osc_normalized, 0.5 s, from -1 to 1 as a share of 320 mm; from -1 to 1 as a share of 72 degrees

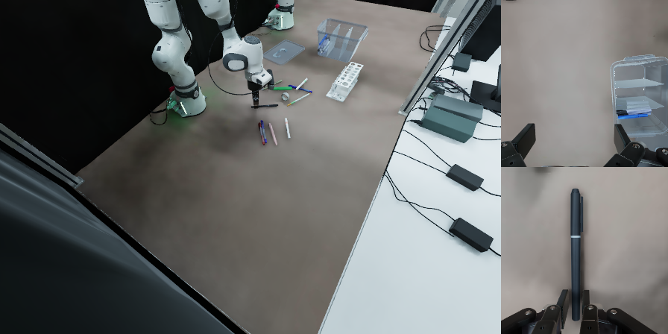R 304 -348 21, 0 0 -100, 58 -81 0, 19. L 550 524 478, -1 7 -100, -7 -99 -7, 88. Camera 854 -1146 862, -34 44 -83, 83 55 -6

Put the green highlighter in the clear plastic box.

[-0.002, -0.002, 0.102, 0.000, 0.000, 0.000, 0.43, 0.000, 0.000, 0.000, 0.000, 0.000, 0.000, -1.00]
